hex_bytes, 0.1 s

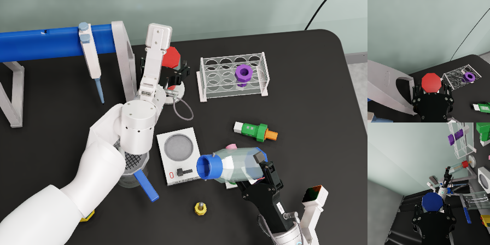R 123 806 260, -46 -34 82, -55 84 3, 58. L -38 866 516, 18 52 84, 98 1 -21, 70. Camera 1007, 0 92 39, 100 0 0

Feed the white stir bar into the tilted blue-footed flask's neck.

8008008008008008005FA7FE80078D800800800008
